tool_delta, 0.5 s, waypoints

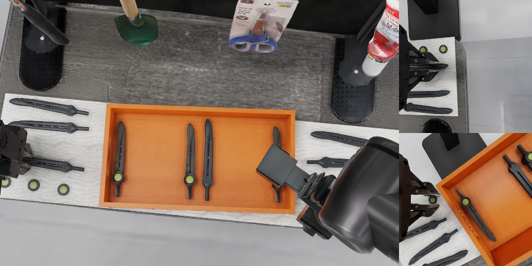R 197 933 57, 1 100 1, 60 -1 80, 20. L -313 933 149, 0 100 1, 15 -1 99, 13. Camera 950, 0 98 21, 100 0 0

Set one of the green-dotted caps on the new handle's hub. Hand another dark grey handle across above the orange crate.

R507498451500500489493 L500499469492500503487
